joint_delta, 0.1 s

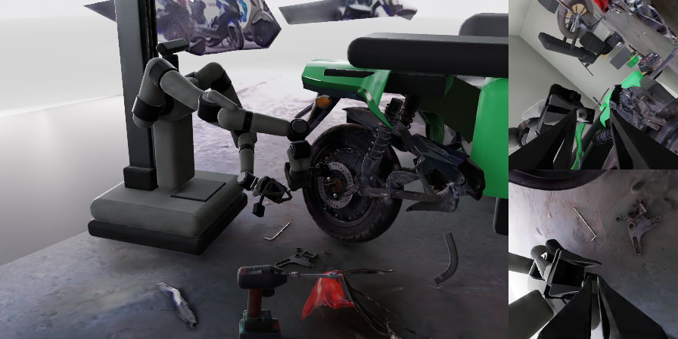R joints -67 15 -56 -45 27 69 -80, 498 -99 304, -28 54 -80, 47 -65 -60, 7. L joints -25 23 -77 -86 -110 46 -5, 464 -85 267, 83 -55 8, 47 62 -63, 39. Camera 927 -1647 956, -33 88 -34, 94 35 0

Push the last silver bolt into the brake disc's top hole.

R500500500500500500500493 L500496500496501501498501
